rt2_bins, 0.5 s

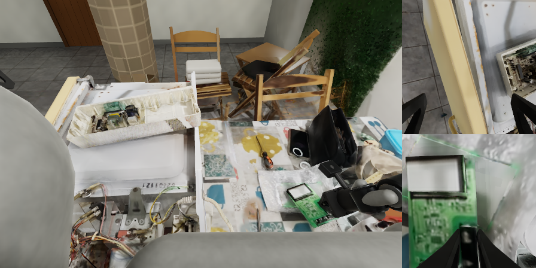R 333 -330 59, 33 8 -94, 28 -96 1, 19. L 411 475 420, 40 -40 -82, -14 -92 37, 90. Base. Camera 66 58 649, 69 -1 -72, -1 -100 1

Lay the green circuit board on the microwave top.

0 129 128 159 129 127 128 255 128 128 128 128 128 128 2 128 128 128
